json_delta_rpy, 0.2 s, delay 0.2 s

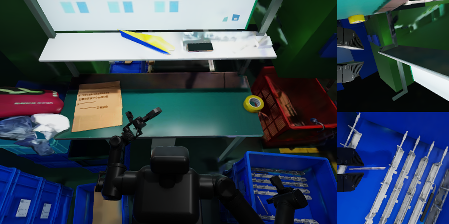R -8 -682 -154, -3 4 -100, 33 -94 -5, 14. L 465 66 201, 49 -82 31, -35 14 93, 27. Camera -126 -4 1182, 51 1 -86, 2 -100 0

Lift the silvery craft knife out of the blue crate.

{"right": {"position": {"x": -1.0, "y": 0.3, "z": -6.0}, "rotation": {"roll": 0.0, "pitch": 1.1, "yaw": 0.1}, "grip": 0.14}, "left": {"grip": 0.24}}
